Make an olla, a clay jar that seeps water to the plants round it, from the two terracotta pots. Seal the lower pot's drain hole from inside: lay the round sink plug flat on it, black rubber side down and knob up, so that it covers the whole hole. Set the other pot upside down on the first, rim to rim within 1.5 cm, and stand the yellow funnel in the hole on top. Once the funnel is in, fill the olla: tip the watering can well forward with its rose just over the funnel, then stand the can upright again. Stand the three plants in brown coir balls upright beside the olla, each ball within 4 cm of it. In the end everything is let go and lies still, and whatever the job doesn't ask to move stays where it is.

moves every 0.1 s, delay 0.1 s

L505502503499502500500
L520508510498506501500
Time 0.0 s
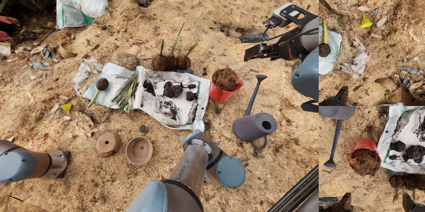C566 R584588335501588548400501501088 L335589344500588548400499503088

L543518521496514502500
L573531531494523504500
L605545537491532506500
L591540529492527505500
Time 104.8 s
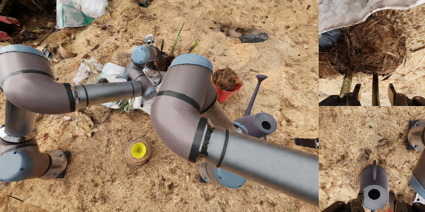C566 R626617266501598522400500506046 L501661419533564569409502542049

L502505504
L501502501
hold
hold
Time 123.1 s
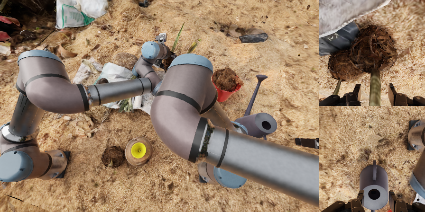C566 R626617266501598522400500506046 L518663419540567562418496557049

L504509508
L502504504
L501501502
hold
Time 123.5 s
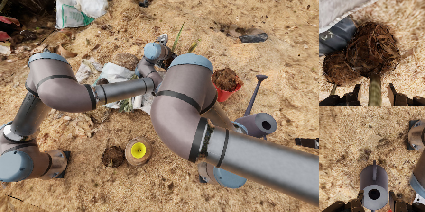C566 R626617266501598522400500506046 L519666422540567562418496557049

hold
hold
hold
hold
L500499499500500500460
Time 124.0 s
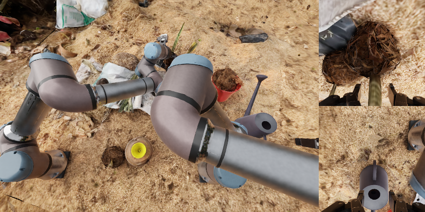C566 R626617266501598522400500506046 L520666422540567562418496557049

L500499499500500500460
L500499499500500500460
hold
L500499500500500499464
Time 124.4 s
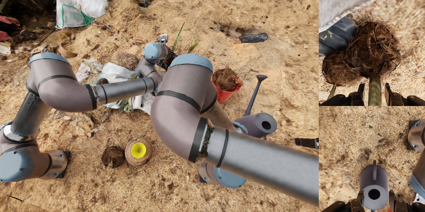C566 R626617266501598522400500506046 L520667422540567562418496557029

L500498500500500499478
L501499500500500499481
L501499500500500499481
L501499500500500500482
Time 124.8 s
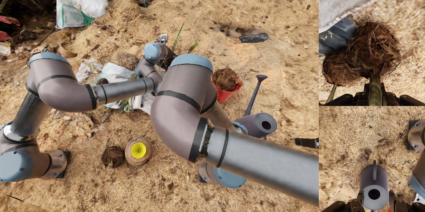C566 R626617266501598522400500506046 L520666422541567562418497557019

hold
hold
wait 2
L499494500
L498489499
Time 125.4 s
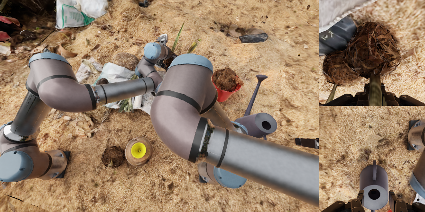C566 R626617266501598522400500506046 L520666422541567562418497557019

L496477498
L495467497
L492456496
L490446494500502500490
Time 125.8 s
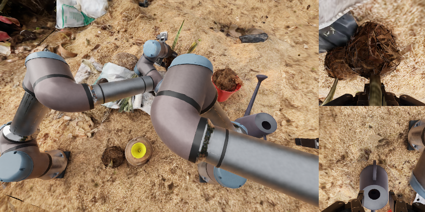C566 R626617266501598522400500506046 L519661422541567562418497557019

L486436492500506500490
L483428490500510500490
L479427488500516500490
L476428486500520500490
